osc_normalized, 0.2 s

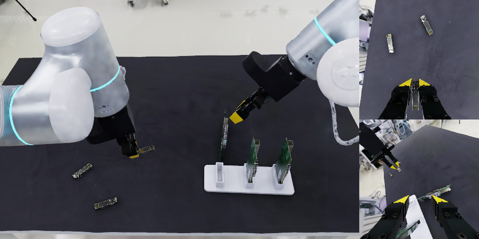R 604 -138 161, 4 58 -81, 82 -48 -31, 47. L 562 129 85, 1 -13 -99, 98 20 -1, 13. Camera 110 12 696, 67 0 -74, -4 -100 -3

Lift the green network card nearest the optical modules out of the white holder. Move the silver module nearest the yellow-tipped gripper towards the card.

[0.032, 0.008, -0.043, -0.089, 0.108, -0.176, -0.09, -0.074, -0.041, -0.045, 0.037, 0.006, -0.017, 1.00]
